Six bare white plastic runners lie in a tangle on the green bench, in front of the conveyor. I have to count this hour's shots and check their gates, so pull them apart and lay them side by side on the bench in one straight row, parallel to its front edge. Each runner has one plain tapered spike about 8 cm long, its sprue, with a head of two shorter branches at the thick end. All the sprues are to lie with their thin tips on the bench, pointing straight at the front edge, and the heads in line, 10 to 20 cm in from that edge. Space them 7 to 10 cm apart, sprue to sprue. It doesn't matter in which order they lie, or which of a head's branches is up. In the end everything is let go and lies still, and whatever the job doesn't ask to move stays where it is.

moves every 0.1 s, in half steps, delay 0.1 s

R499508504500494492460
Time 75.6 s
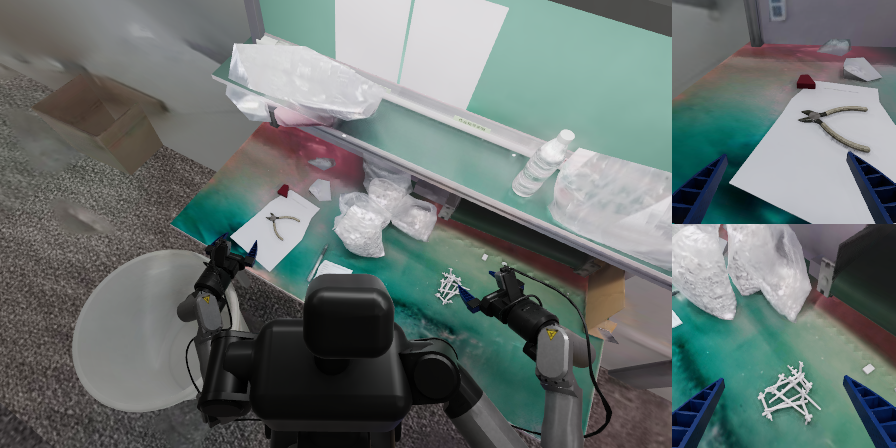C562 R601745336468559574592500540102e601709223 L421776385528527592596501471102e425771260

R499518511498488484460
R494530516496476468460
R494540516495464454460
R492544516492450444460
R492546516489440439469
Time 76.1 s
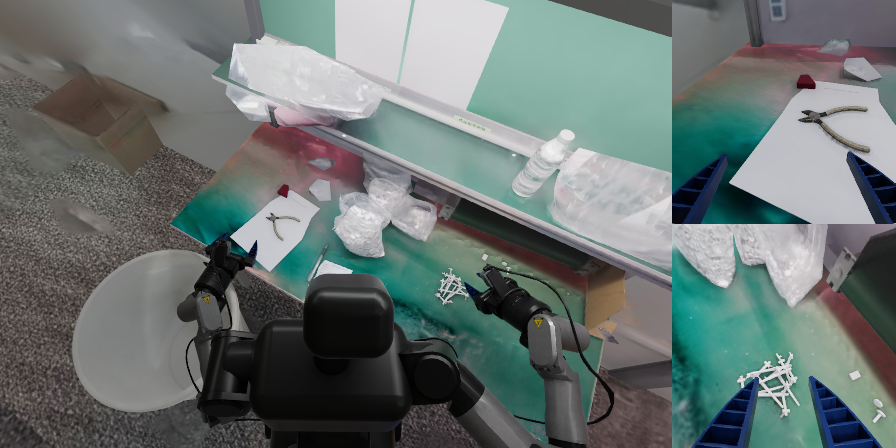C562 R601753338472570566578477558035e606706229 L421776385528527592596501471102e425771260

R490546517487432439485
R489544515485428440495
R494544516482426445500
R491542515481424449500
R496544516479422456500
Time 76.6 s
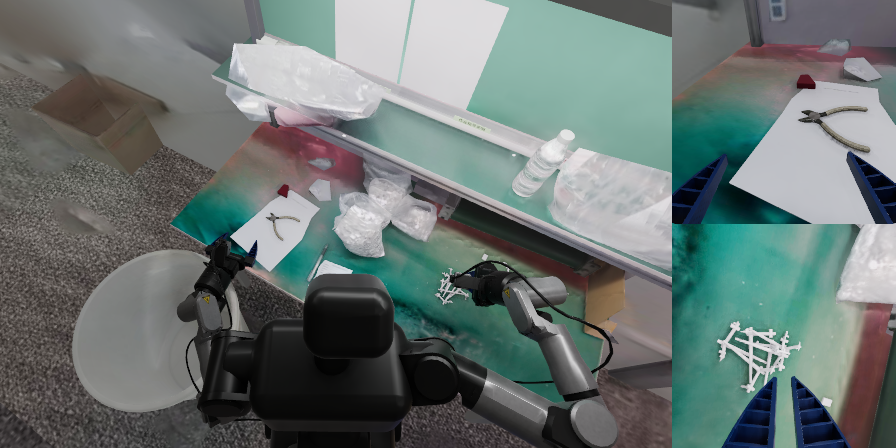C562 R600764342483590540509460591012e617695248 L421776385528527592596501471102e425771260

R493546514476418461500
R496548517475418465500
R496550517473420467500
R496548516476432477500
R495546514477442483500
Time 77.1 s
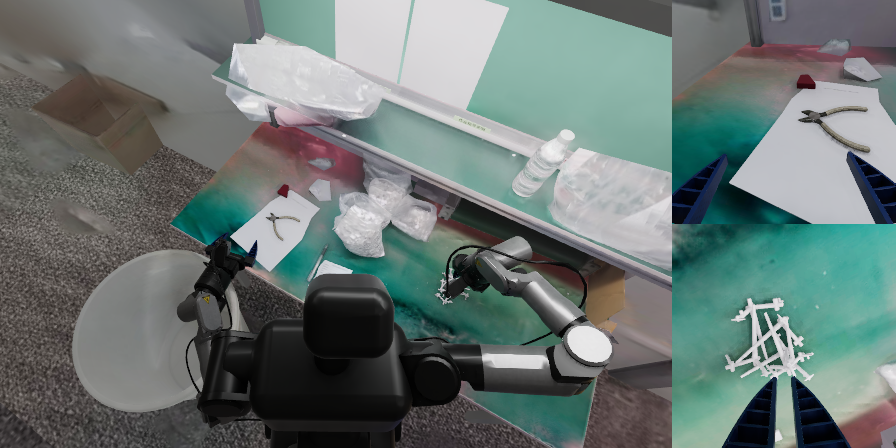C562 R599776346495599512434487574012e620683276 L421776385528527592596501471102e425771260

R502538508483462490500
R501530504488476495500
R504518499493490498500
R501506498
hold
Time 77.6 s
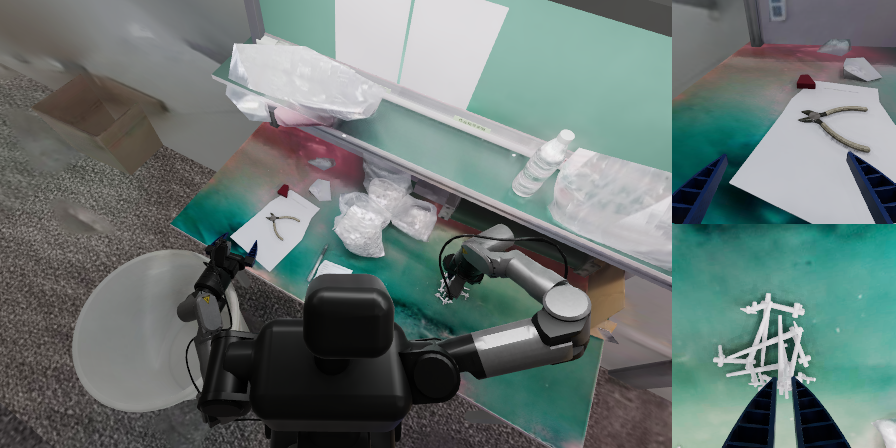C562 R599783348500600501416499555012e616679292 L421776385528527592596501471102e425771260

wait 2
R499512496
R499522496
R501534494
R500540492
R500536492
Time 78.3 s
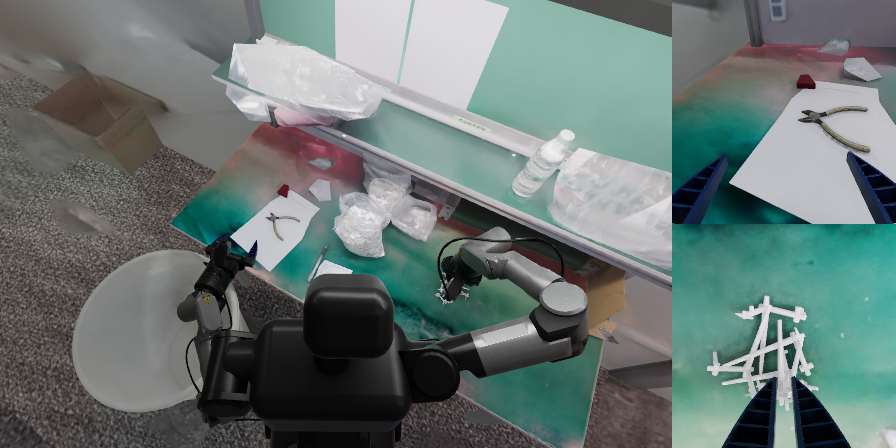C562 R598787348499600501416499555012e615679294 L421776385528527592596501471102e425771260

R501528496
R502520500
R502514500
R501506498500500498488
R501502498500500498488
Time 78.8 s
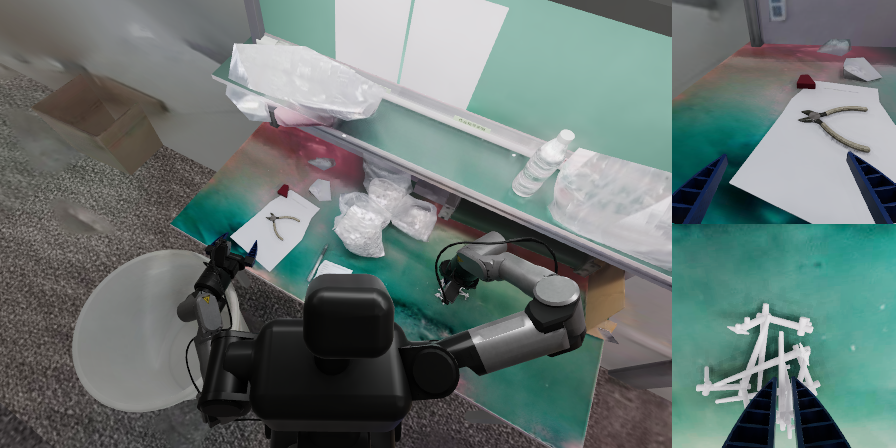C562 R598793347500600500416500555008e615680297 L421776385528527592596501471102e425771260

hold
hold
hold
hold
R498494490
R496488484498502500497
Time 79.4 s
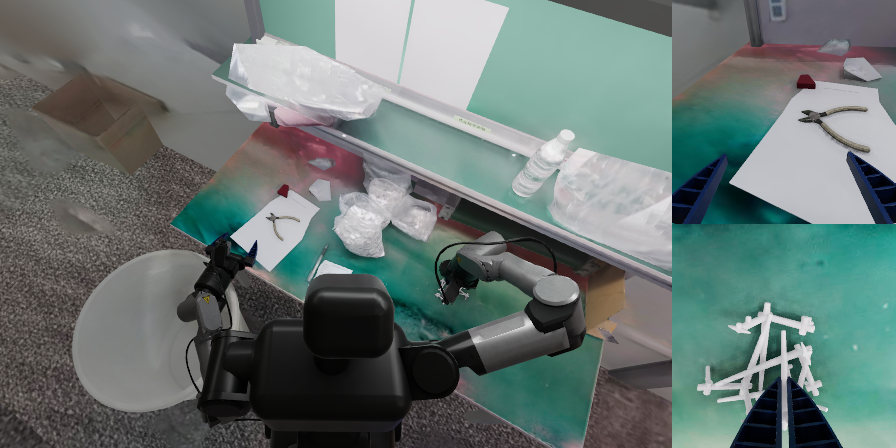C562 R598793346500600500416500555004e615680296 L421776385528527592596501471102e425771260

R506480492
R515476502
R523472511
R530470513
R531466515
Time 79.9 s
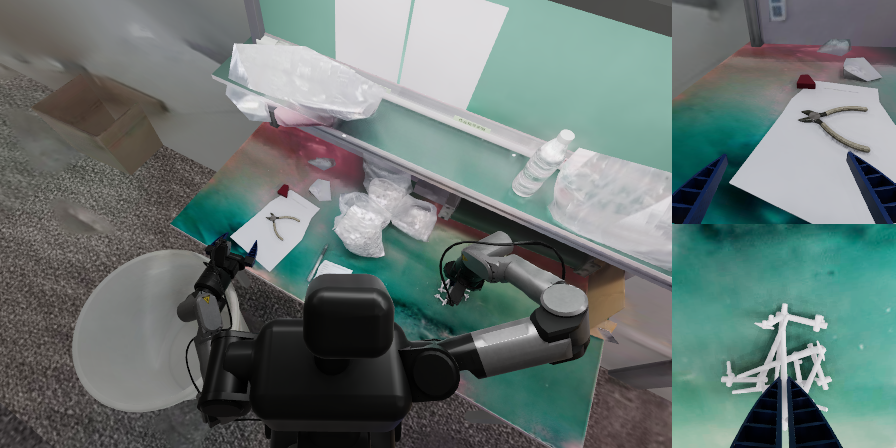C562 R601788344500600498416501555004e616680292 L421776385528527592596501471102e425771260

R530464513
R520460514
R509460510
R500474510
R500490508
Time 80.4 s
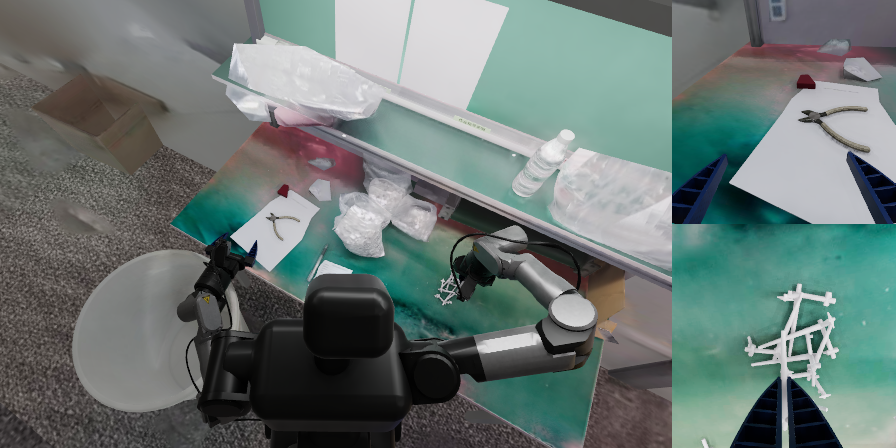C562 R606780345500600498417501555004e617680287 L421776385528527592596501471102e425771260

R499496506
R501496504
R501496504
R501496506
R499496506
R499496506
R499498506
R501498506
R501498504
R501498504
R501498504
R506498490
R511498479
R519500450
R526502430504498499497
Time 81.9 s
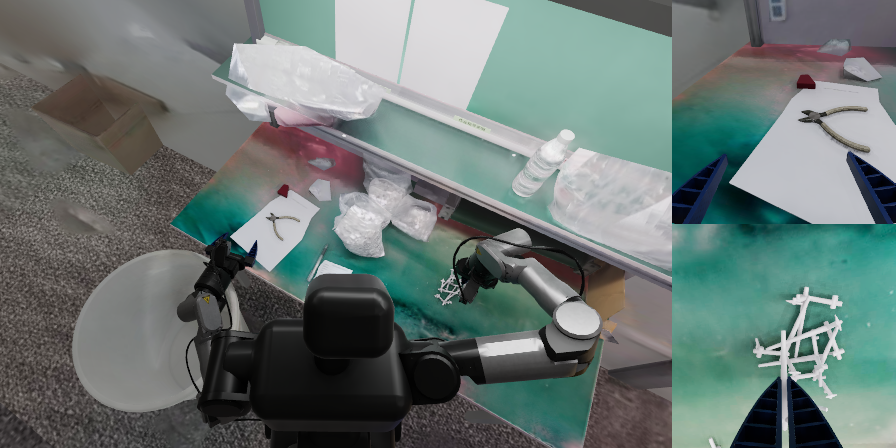C562 R608780341501600499417501555004e618682281 L421776385528527592596501471102e425771260

R534508403504498499497
R538510388506498499497
R542512378506498499497
R542514378506498499497
R546514377505500497497e443506370
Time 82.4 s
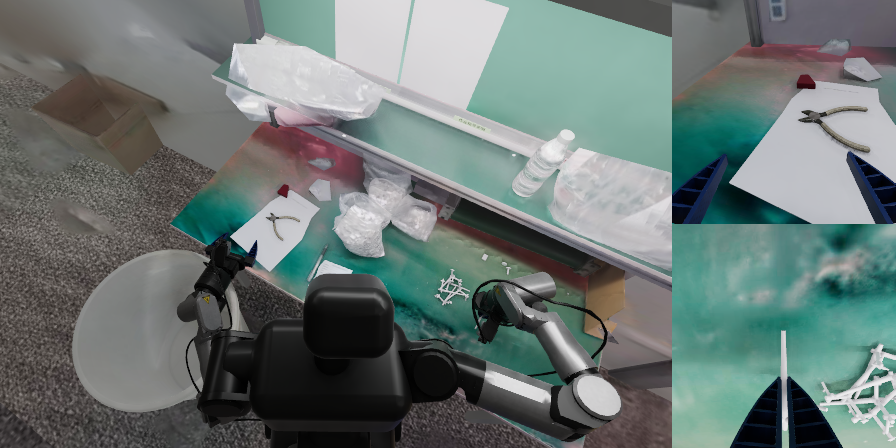C562 R618782315503600503414501552004e617691250 L421776385528527592596501471102e425771260

R546516377503500497497e430494381
R546518377501502496497
R544520384503502497497
R533524407
R528526429
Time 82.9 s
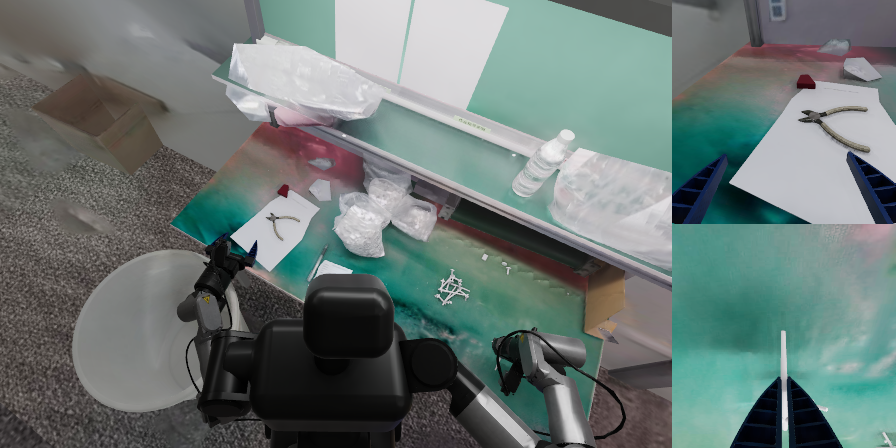C562 R628787287505600506413501549004e602693224 L421776385528527592596501471102e425771260

R517526461
R511526479
R504520493
R501514498
R502508500
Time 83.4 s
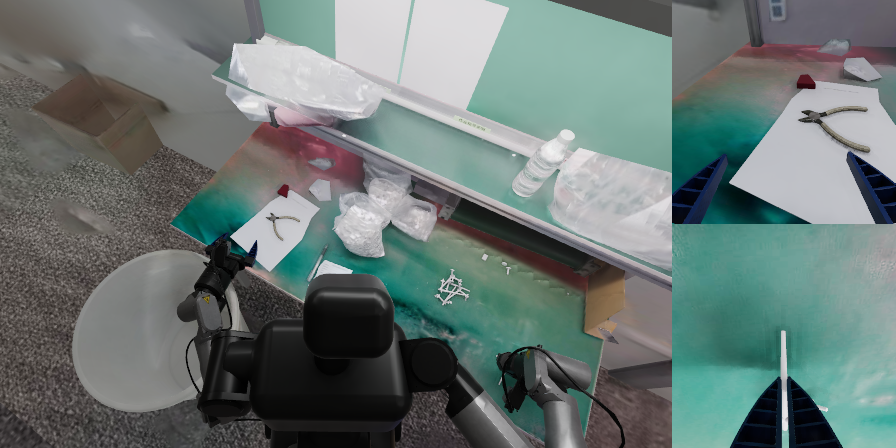C562 R631792279505600506413501550004e598695220 L421776385528527592596501471102e425771260

R504502501
R504500501
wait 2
R502500501501500498514
R502498501501500498507
R498488499
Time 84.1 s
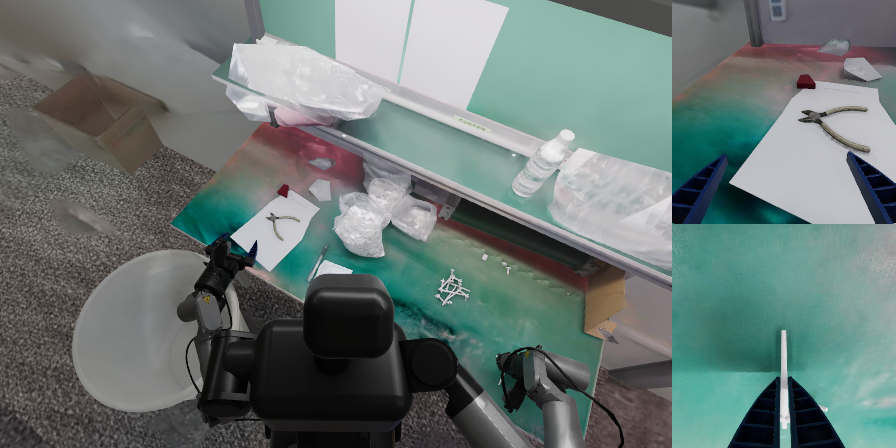C562 R631793279506600507413502550009e598695220 L421776385528527592596501471102e425771260

R499478496
R496464509500506500500
R491456523500510502500
R480464563503528503500
R473478593505548505500
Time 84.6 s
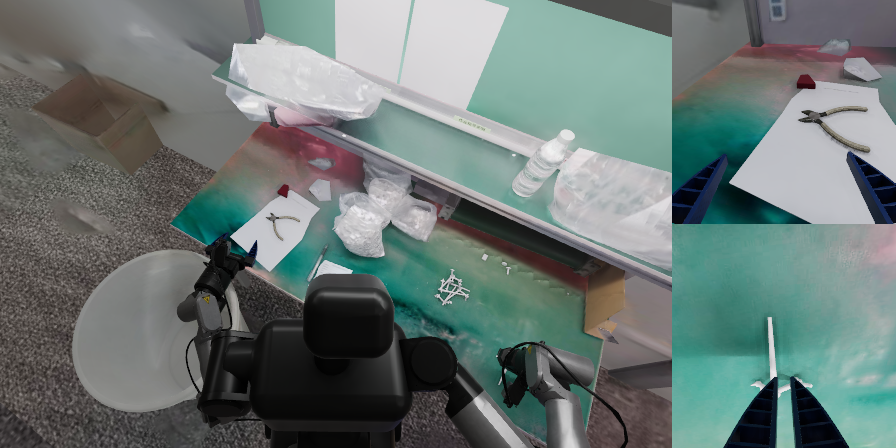C562 R629786283505600507419500558010e599693222 L421776385528527592596501471102e425771260

R465486616508562506500
R464490620508574508500
R461494625507582513500
R459498625506590515500e561488615
R461498625506594515500e551480625
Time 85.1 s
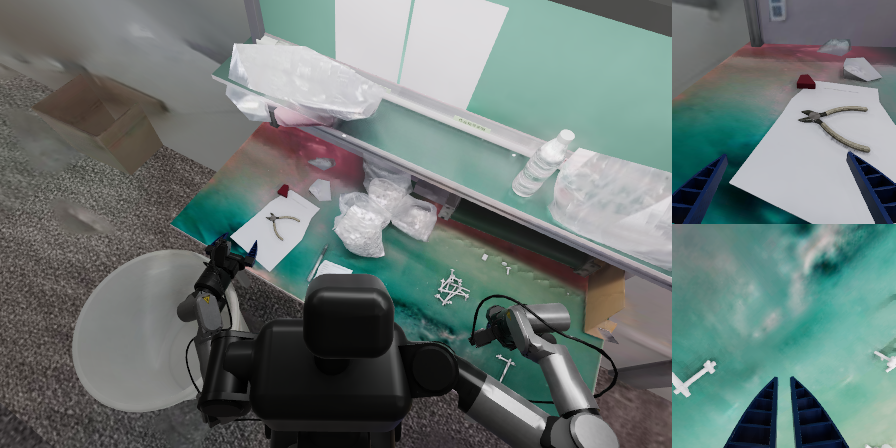C562 R620784310502599510471491595010e613692240 L421776385528527592596501471102e425771260

R459500627506596515500e541474632
R458500630504590516500e528468639
R458500630504584516500e513460643
R469498609502560510500
R477500584499540506500
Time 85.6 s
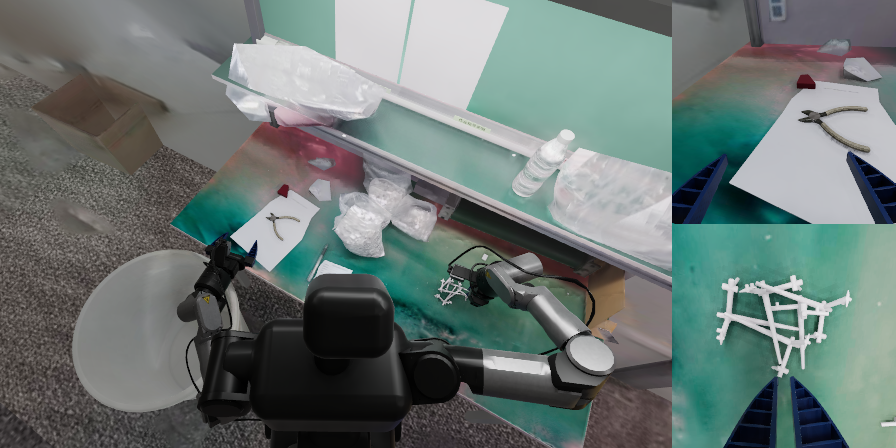C562 R609784340497599515549489587010e621686270 L421776385528527592596501471102e425771260

R487500557499524504500
R493500537500512502500
R498500517
R501500506
hold
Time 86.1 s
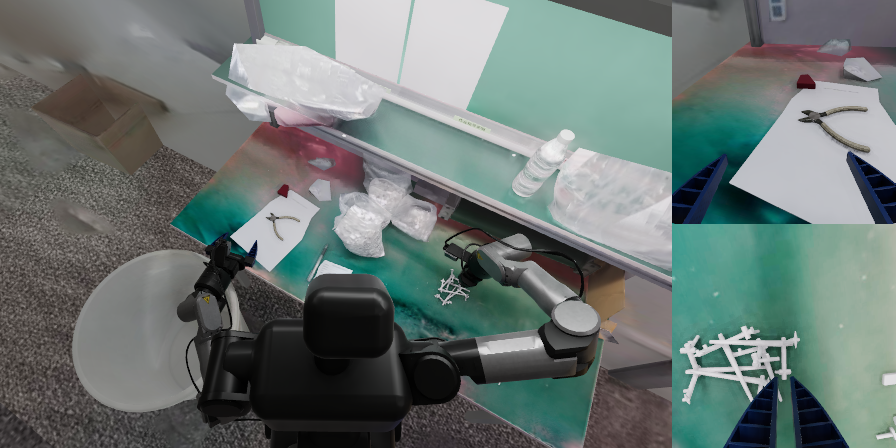C562 R606783351496599515563491577010e618681285 L421776385528527592596501471102e425771260

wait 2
R500512502
R499524502
R499538502
R501544504
R500538500
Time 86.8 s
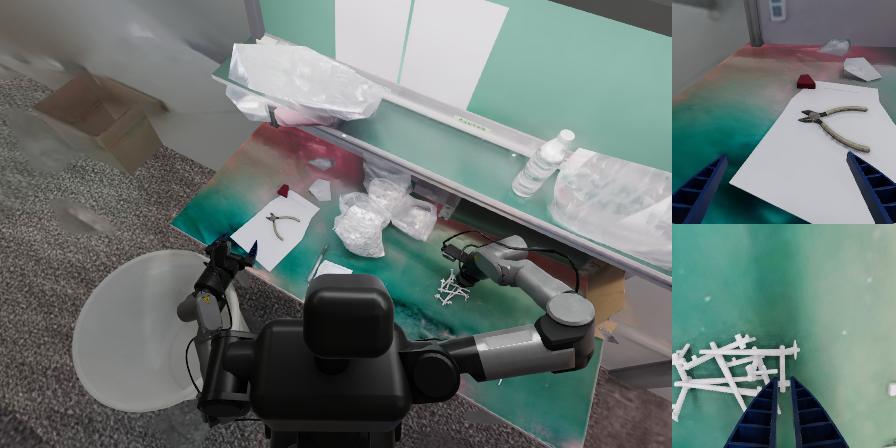C562 R605789352496599516563490577010e617681288 L421776385528527592596501471102e425771260

R502530500
R502520500
R502514500
R500506500500500500490
R500502500500500500490
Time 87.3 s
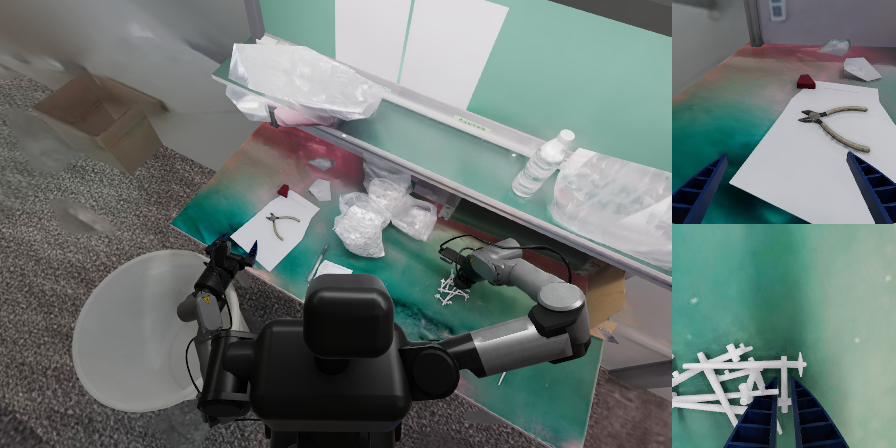C562 R605794353496599515563491577007e616681293 L421776385528527592596501471102e425771260

hold
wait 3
R500490500
R500482502
R495468505
R491458506
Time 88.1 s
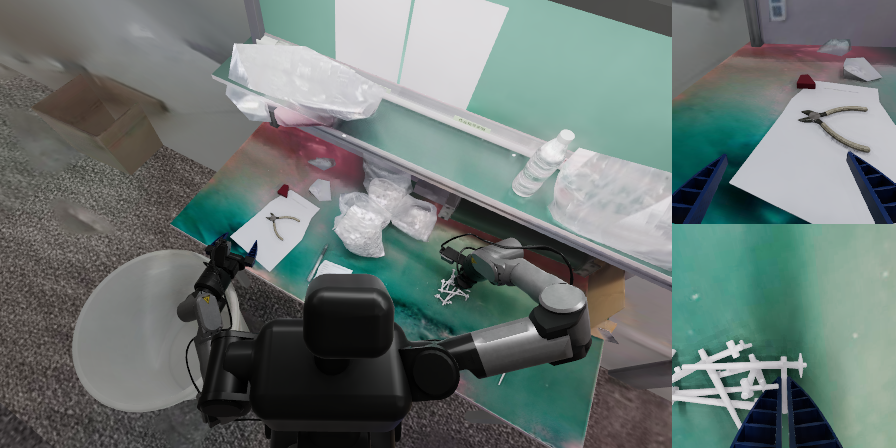C562 R606792352497599514563491577004e616681292 L421776385528527592596501471102e425771260

R492454508
R492454508
R491458506
R491462506
R495478505
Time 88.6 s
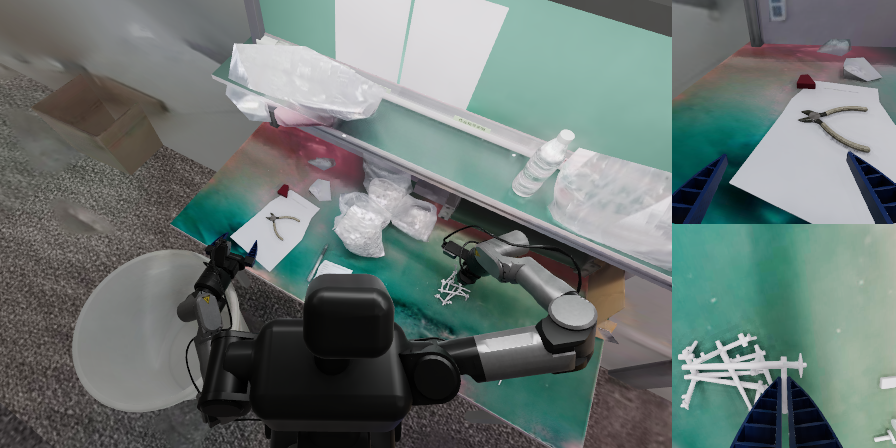C562 R605783353497599514563491577004e618680287 L421776385528527592596501471102e425771260

R495490505
R497496503
R497498503
R499498502
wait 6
R503498487
R505500472501498498497
R512504439505494497497
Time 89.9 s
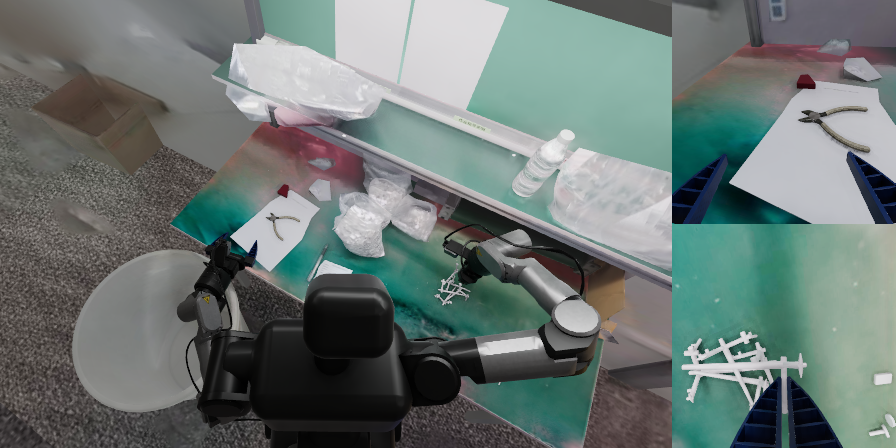C562 R605781352497599515562490577004e618682282 L421776385528527592596501471102e425771260

R514506416507490496497
R518512390511486495497
R523514377515482492497
R524518364514482490497
R526518364514482488497
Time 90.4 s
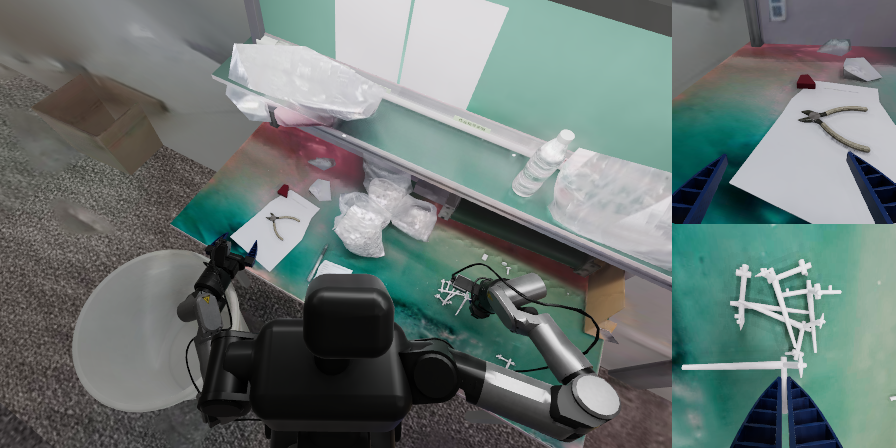C562 R612783327501597525549478584004e617693249 L421776385528527592596501471102e425771260

R525520368514486490497
R526522372512488491497
R521528394506494492497
R516532414503500497497
R508532451
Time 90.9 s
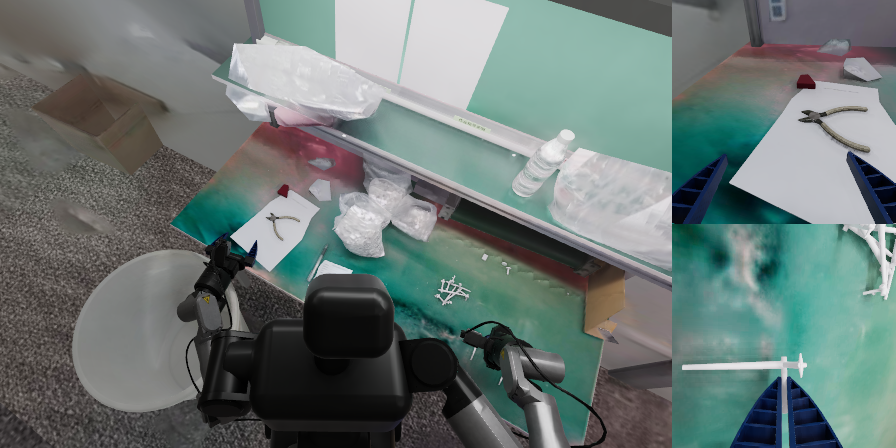C562 R618788299505593536534464587004e594697216 L421776385528527592596501471102e425771260

R505532472
R500522492
R499516496
R500510500
R500504500
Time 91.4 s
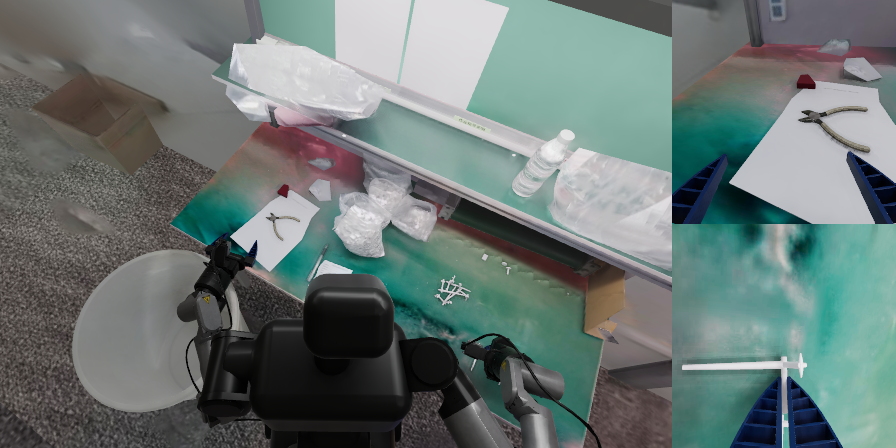C562 R619794294506593536535464587004e590699214 L421776385528527592596501471102e425771260

hold
hold
R500500498500500498514
R500500498500500498509
R497488495500498500506
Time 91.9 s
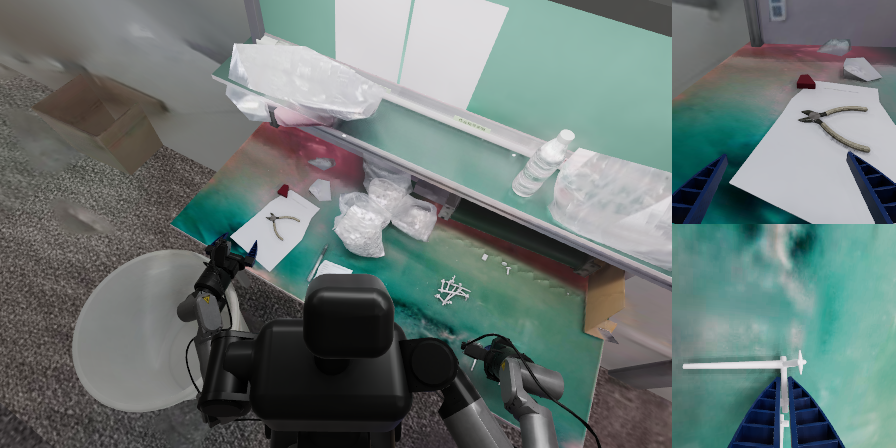C562 R619794294506593536535464587010e590699214 L421776385528527592596501471102e425771260

R495478489
R500456500497496497500
R499442513497490495500
R493452564485462481500
R487468604476440469500
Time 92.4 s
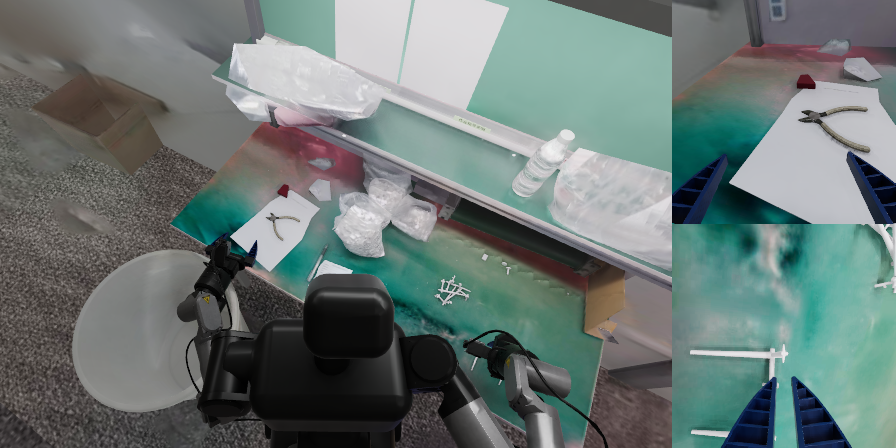C562 R619785296507594533528466590013e592693218 L421776385528527592596501471102e425771260

R467482634469418466500
R462492629463410468500
R452498623460406471500
R450500615458408473500
R437504612456408480500
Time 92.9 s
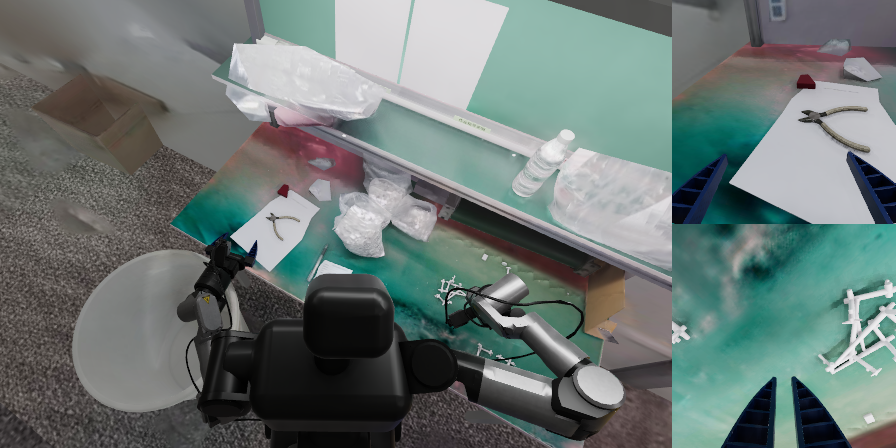C562 R611782324517598511453499588013e617684260 L421776385528527592596501471102e425771260

R431504612455410484500
R428504594465428490500
R428502575472448495500
R446502546483468496500
R462500530493482498500
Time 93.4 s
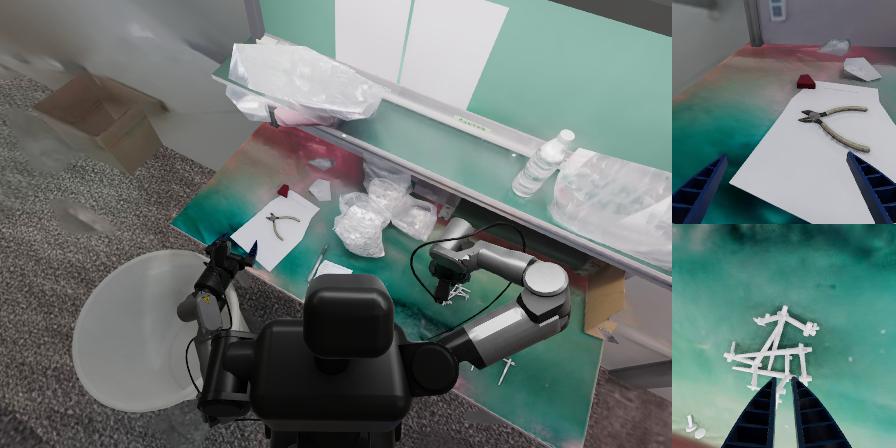C562 R594783346525596492411527538013e610680306 L421776385528527592596501471102e425771260

R483500508496492499500
R495500505
hold
hold
hold
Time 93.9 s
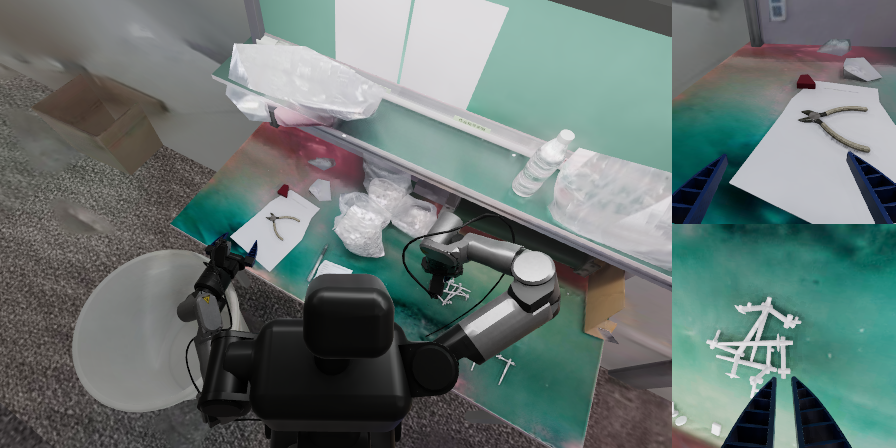C562 R591783349527596491410528532013e606680312 L421776385528527592596501471102e425771260

hold
R503512497
R507524496
R513540493
R515548492
R514540490
R512530491
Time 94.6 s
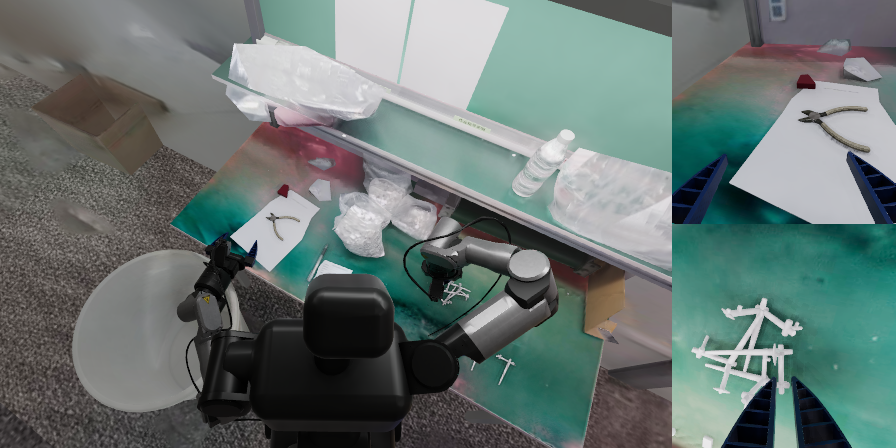C562 R592791348526596492409528532013e606682313 L421776385528527592596501471102e425771260

R509522494
R505516495
R503508497500502498488
R503504497500500498488
hold
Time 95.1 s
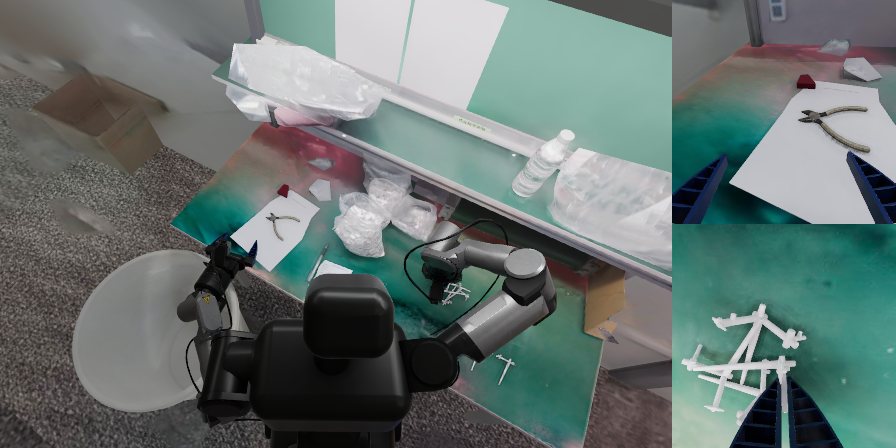C562 R593795348527596491410528532004e606684314 L421776385528527592596501471102e425771260

hold
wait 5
R501488498
R501474498
R499450502
R495434505
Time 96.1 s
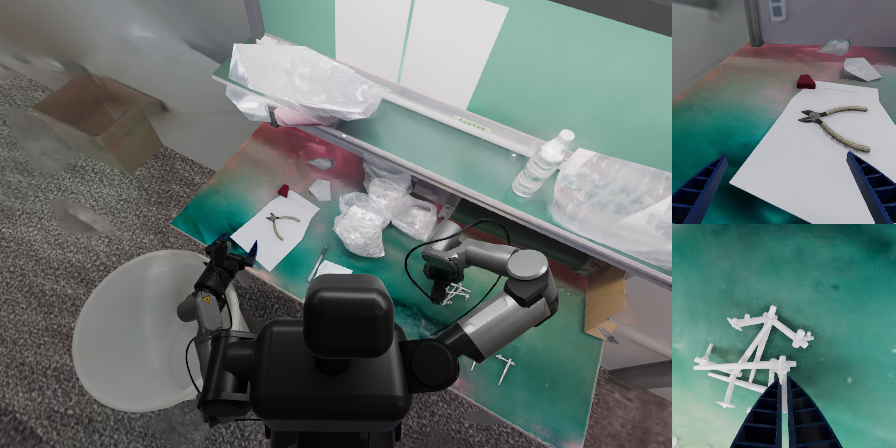C562 R594791347528596490410529532004e607683313 L421776385528527592596501471102e425771260

R496442507
R496456507
R495476505
R496490507
R497496503
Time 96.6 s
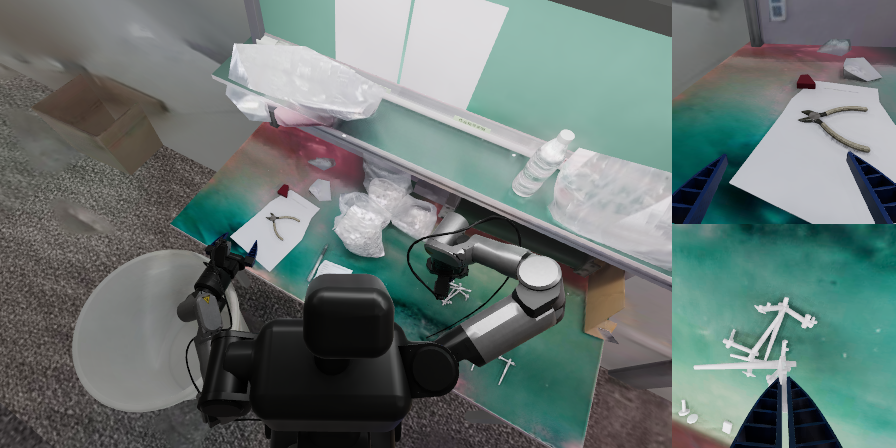C562 R594781347528596490410529532004e608679309 L421776385528527592596501471102e425771260

R497496503
R497496503
R497496503
R497496503
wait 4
R503502487502510501498
R506502474507518502498
R509504454511536503498
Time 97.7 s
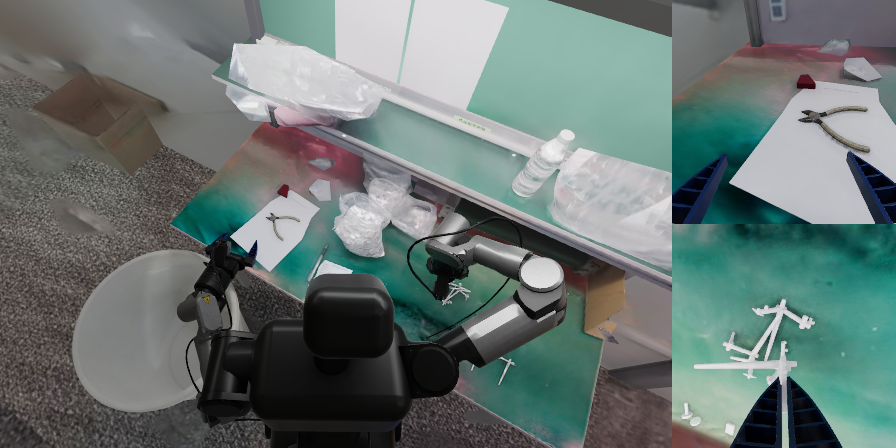C562 R594781346526596491411528537004e609679306 L421776385528527592596501471102e425771260

R512508439515554502498
R514510431519570503498
R513512427522582507498
R512514425521588509498
R512514425519588510498
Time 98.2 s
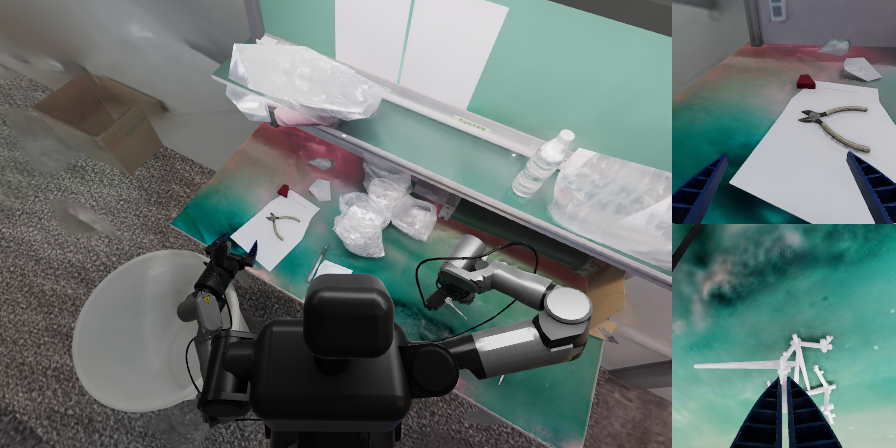C562 R597783331518598495449513585004e617680289 L421776385528527592596501471102e425771260

R512514425517588510498
R510516423515590511498
R510520423511586512498
R510522423509580512498
R510528434506564509498
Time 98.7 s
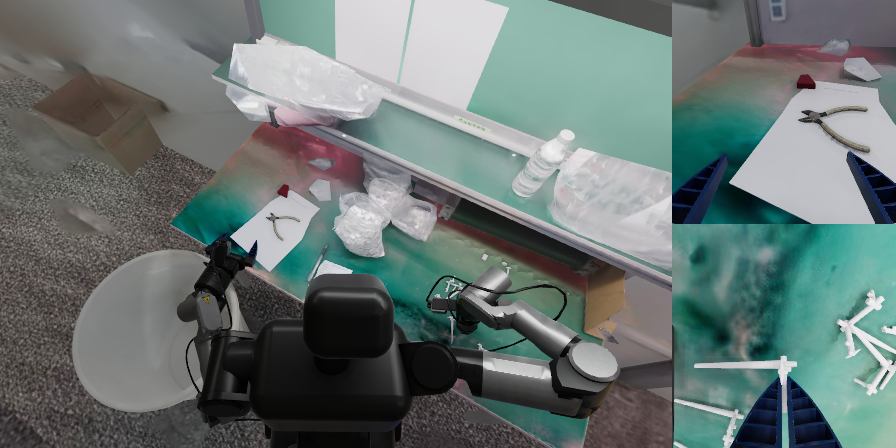C562 R599786313507600500527498596004e620684264 L421776385528527592596501471102e425771260

R507532443504548507498
R502530465501524506498
R502528481499508502498
R502522493
R503516495
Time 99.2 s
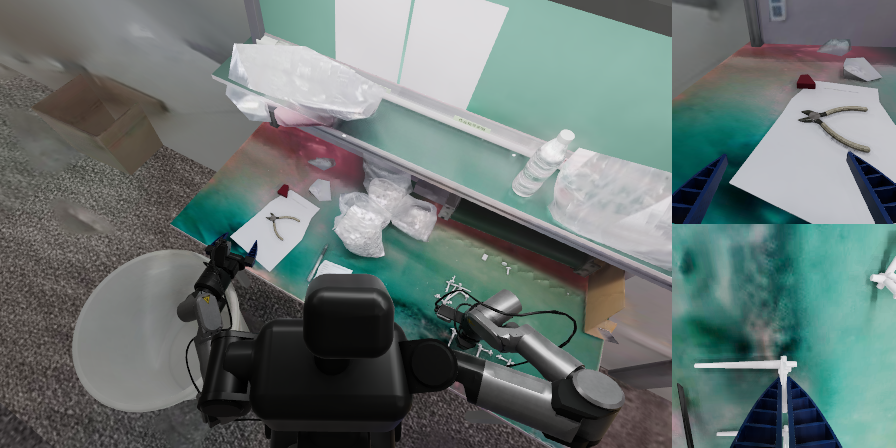C562 R600793305502600502553497585004e618686253 L421776385528527592596501471102e425771260

R501508496
R501504498
hold
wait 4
R501500498500500500514
R501500498500500500510
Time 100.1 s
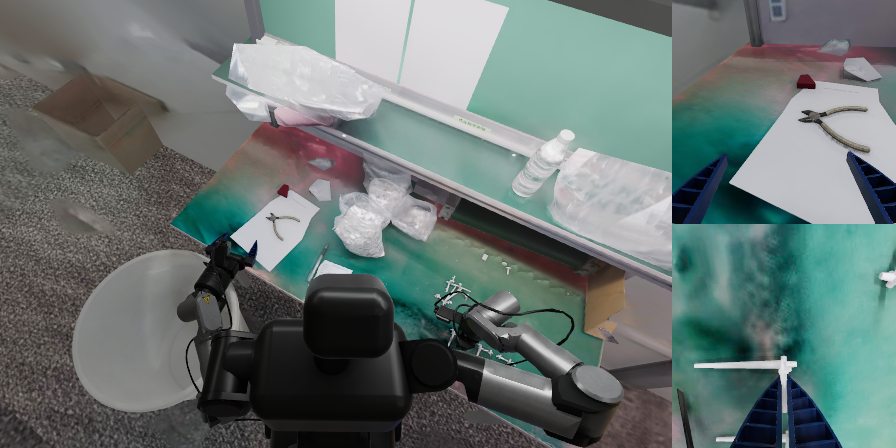C562 R600794305502600502553497585005e618686254 L421776385528527592596501471102e425771260

R501486498500500500506
R500474500
R503458522503486503500
R506450540504472509500
R520460573512444516500
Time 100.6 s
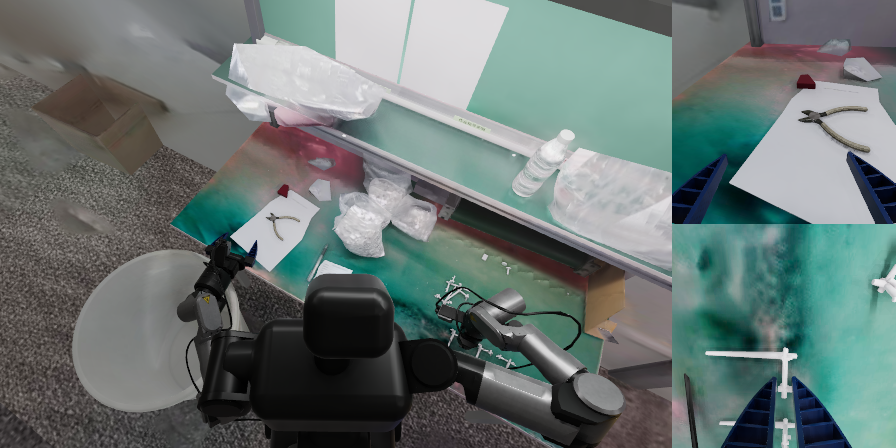C562 R600789306499600501546499589013e618686252 L421776385528527592596501471102e425771260

R525476595516418523500
R525488595520414524500
R521494569519438518500
R520496565521440518500
R514496548515456513500
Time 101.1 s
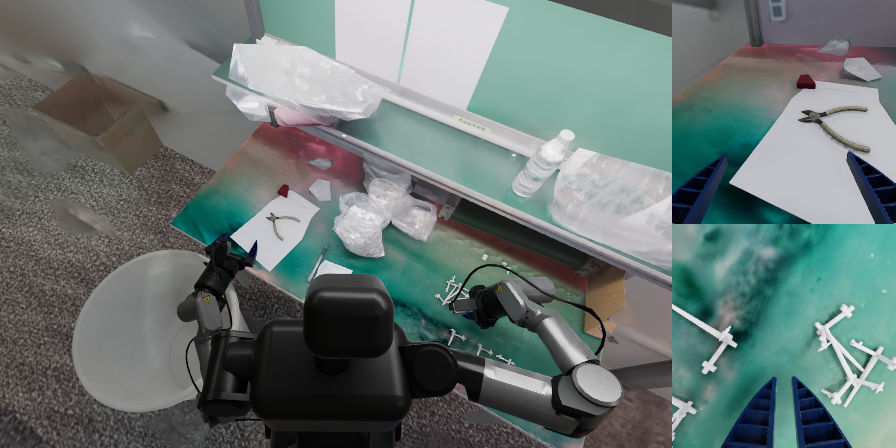C562 R604784323479597508487489599013e619687257 L421776385528527592596501471102e425771260

R518496557519456510500
R515496570524442515500
R518496564519460510500
R517498545511478503500
R507500521505490503500
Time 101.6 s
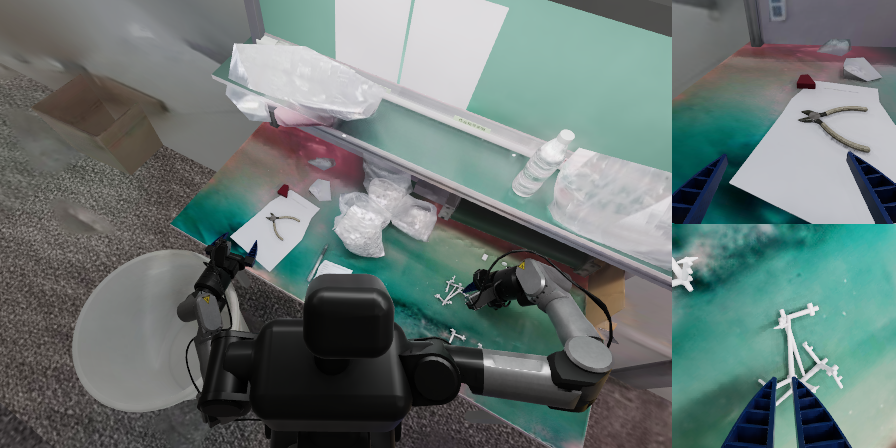C562 R607784337464593512451471582013e621688269 L421776385528527592596501471102e425771260

R506500507
hold
hold
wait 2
R495512505
R492524508
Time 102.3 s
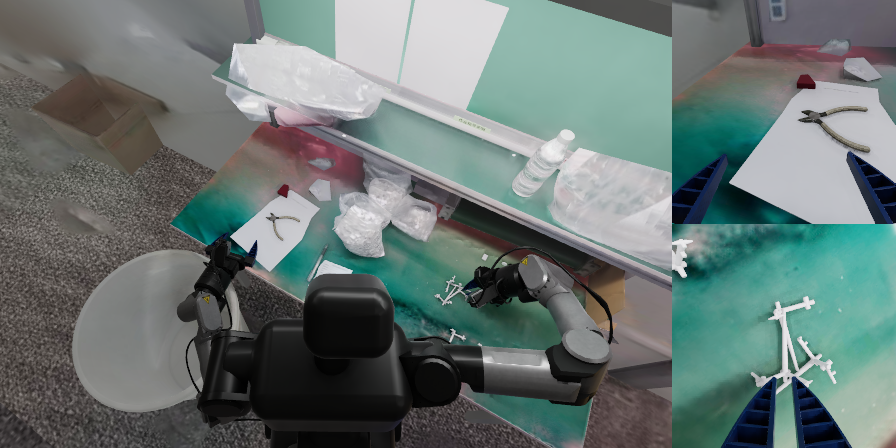C562 R608784339463592513450469581013e621687273 L421776385528527592596501471102e425771260

R489540507
R487548507
R490542500
R495534495
R495522495
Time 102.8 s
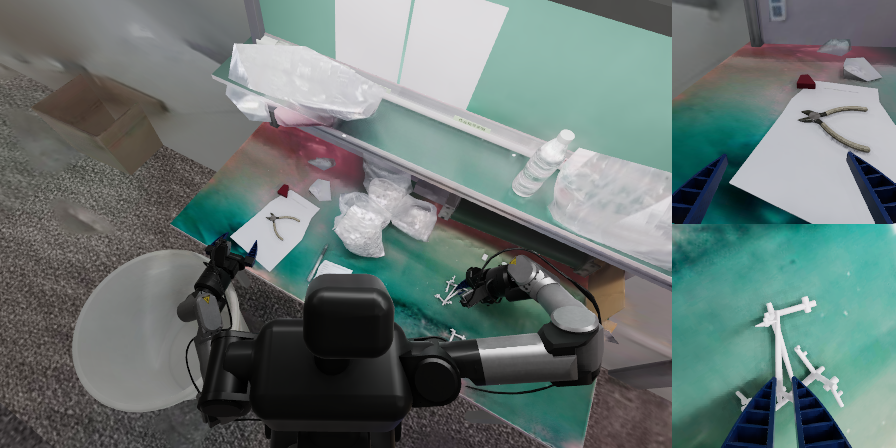C562 R605793342463592513450468580013e620684281 L421776385528527592596501471102e425771260

R497516495
R497508497500498498488
R499504496500498498488
hold
hold
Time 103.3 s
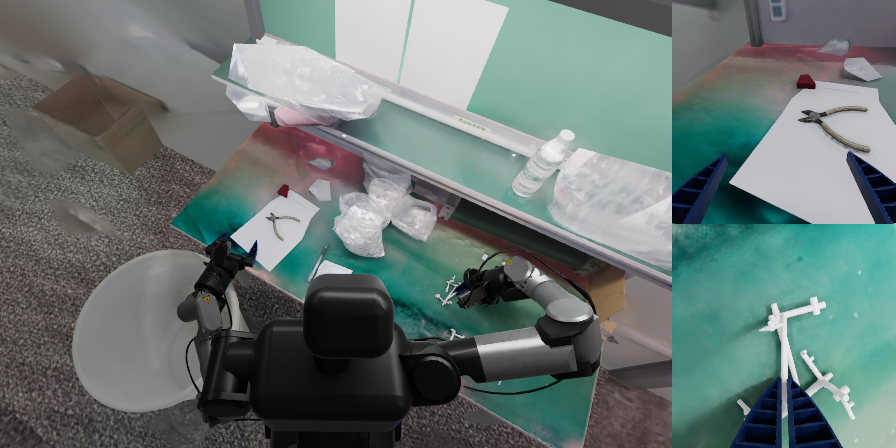C562 R604795341464593512449469580004e619683284 L421776385528527592596501471102e425771260

hold
hold
R498490499
R498478499
R497454505
R498434507
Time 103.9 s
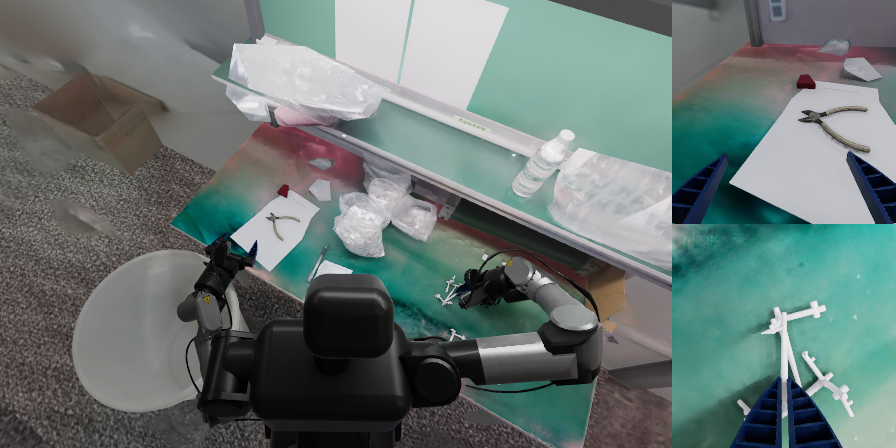C562 R605792340465593511449471581004e620684281 L421776385528527592596501471102e425771260

R497438511
R497450513
R499472506
R499488504
hold
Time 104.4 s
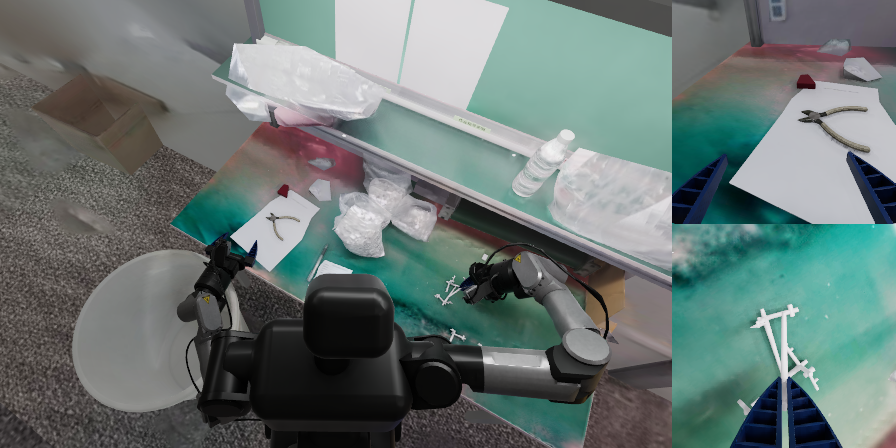C562 R604782341464592512449469580004e621688272 L421776385528527592596501471102e425771260

hold
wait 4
R492494494500498500498
R486490485502496500498
R463496468506486499498
R444506450507480496498
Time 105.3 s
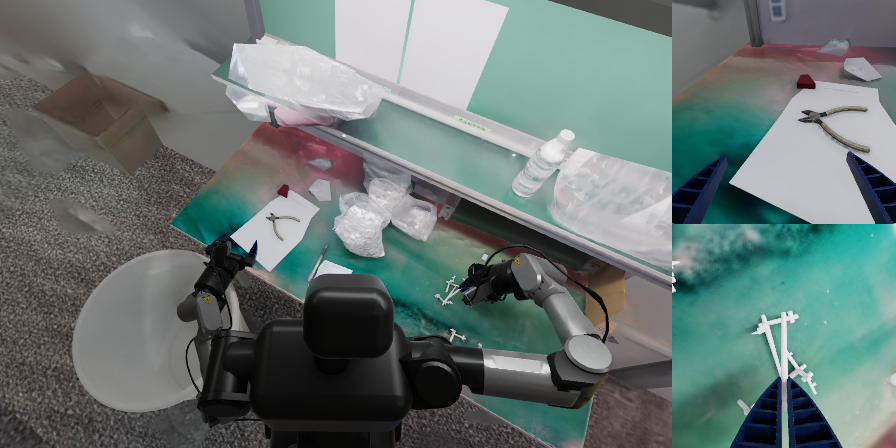C562 R602780339465593512446469578004e621689268 L421776385528527592596501471102e425771260

R424518432509468494498
R413528423513458493498
R412534421513458495498
R417536424511462495498
R436538440505474497498
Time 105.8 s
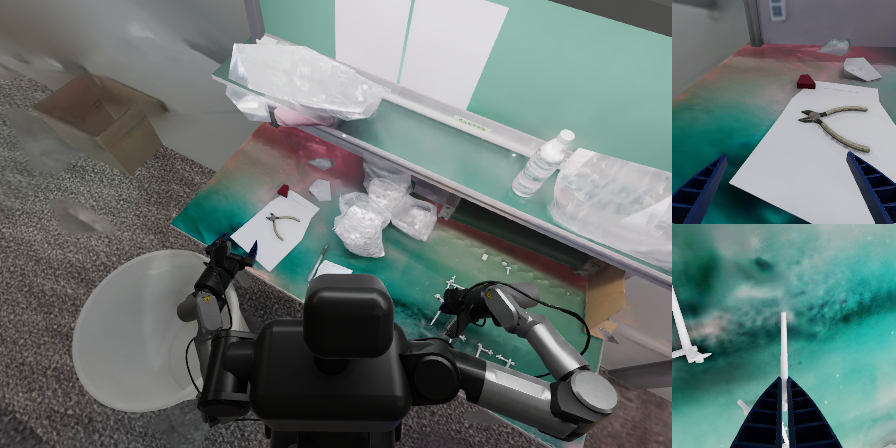C562 R584787322468594512423467554004e620694254 L421776385528527592596501471102e425771260

R452536454502484500498
R475532475500492500498
R488528486
R497522495
R501516498
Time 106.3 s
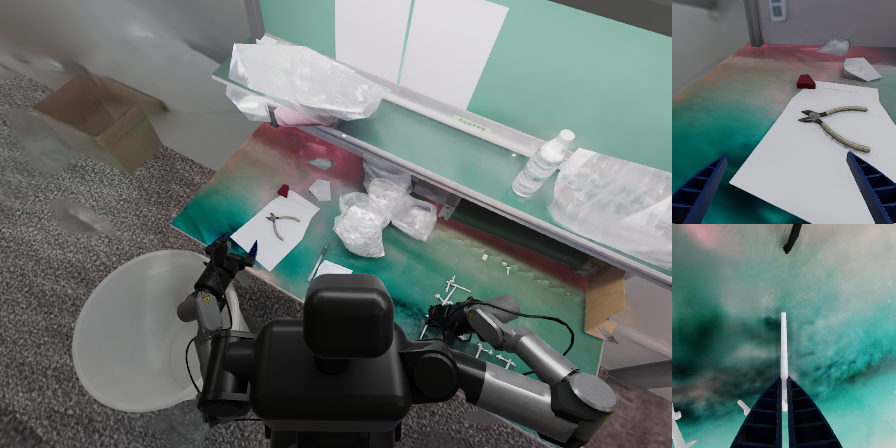C562 R576795315468594510417467545004e619694252 L421776385528527592596501471102e425771260

R502508500
hold
hold
hold
R502500500500500500514
R502500500500500500511
